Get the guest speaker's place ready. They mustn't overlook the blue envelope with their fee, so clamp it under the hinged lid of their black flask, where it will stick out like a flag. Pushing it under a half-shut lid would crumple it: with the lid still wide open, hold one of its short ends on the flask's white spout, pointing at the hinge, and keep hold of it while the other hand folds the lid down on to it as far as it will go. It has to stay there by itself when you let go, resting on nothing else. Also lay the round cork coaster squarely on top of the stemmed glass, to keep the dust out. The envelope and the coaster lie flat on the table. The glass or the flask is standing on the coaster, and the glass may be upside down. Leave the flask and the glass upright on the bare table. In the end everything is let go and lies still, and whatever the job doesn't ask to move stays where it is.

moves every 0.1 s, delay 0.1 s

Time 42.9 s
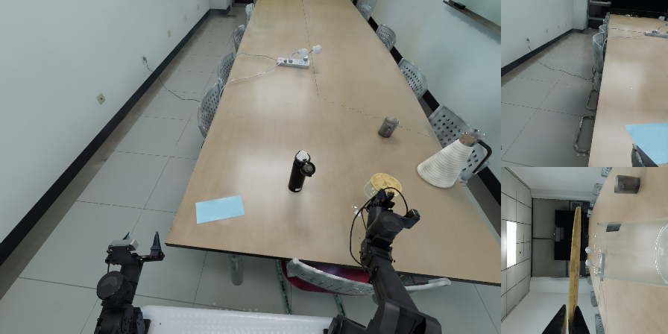C548 R612654362546504589499600496003 L413675334496502600600498504088

R506494512
R505493510
R504493508
R504493507
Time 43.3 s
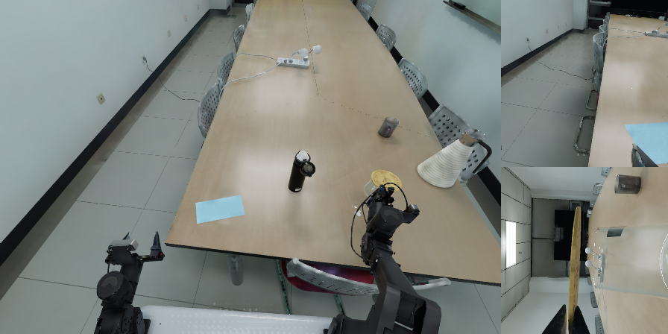C548 R614655366546504589499600497003 L413675334496502600600498504088

R504493507
R504494508
R503494506
R501494503
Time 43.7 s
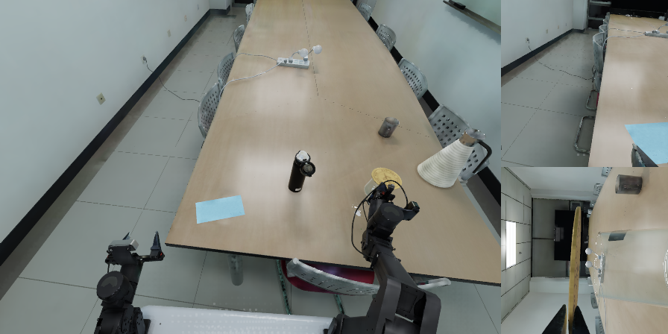C548 R616655369546504589499600497003 L413675334496502600600498504088

R501493501
R501493501
R501493501
R501493500
R500496500
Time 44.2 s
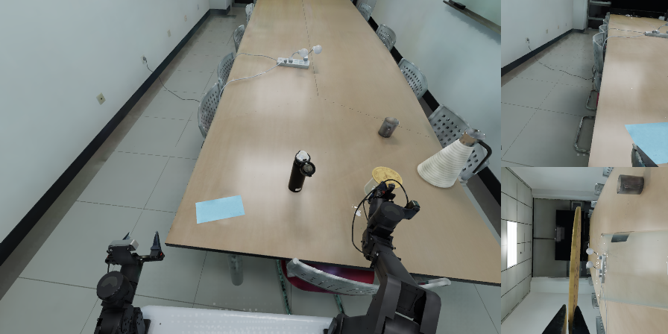C548 R616654369546503589499600497003 L413675334496502600600498504088

R500497500
R500498500
hold
hold
